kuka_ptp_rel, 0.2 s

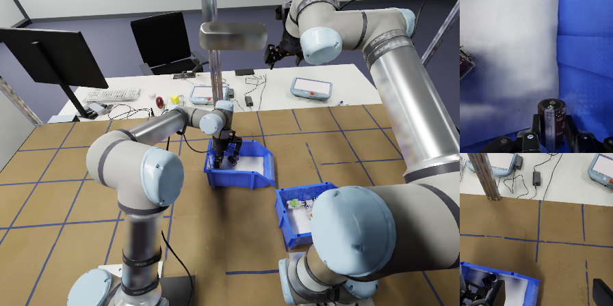R joints 90 -92 73 -101 -90 -6, 579 -243 547, 50 0 -87, 9 -99 5, 88. L joints -114 -125 -78 -90 91 77, 496 17 90, -35 15 -92, -92 15 37, 27. Camera -125 -33 915, 66 -1 -75, -5 -100 -3

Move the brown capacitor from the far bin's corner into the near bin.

L: PTP_REL {A1 -0.24, A2 0.65, A3 0.61, A4 -0.40, A5 -0.32, A6 -0.12}
L: GRIP(0.0)
